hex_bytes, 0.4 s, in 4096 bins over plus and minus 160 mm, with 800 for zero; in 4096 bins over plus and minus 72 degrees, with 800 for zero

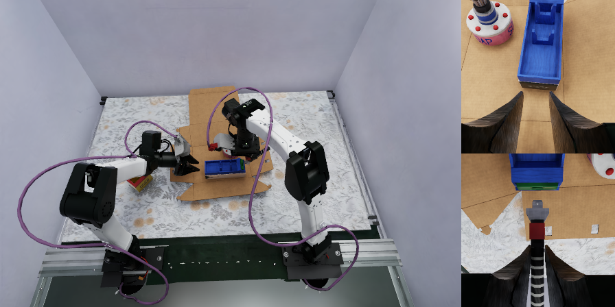R 80 790 479, -1 100 0, -6 0 100, 15. L -136 841 466, 93 33 16, 16 1 -99, 29. Camera 913, 0 85 53, 100 1 0

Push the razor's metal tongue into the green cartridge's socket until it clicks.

83E7FF85A8047FC7FCFFF7E38148BE7FC8047FCB06
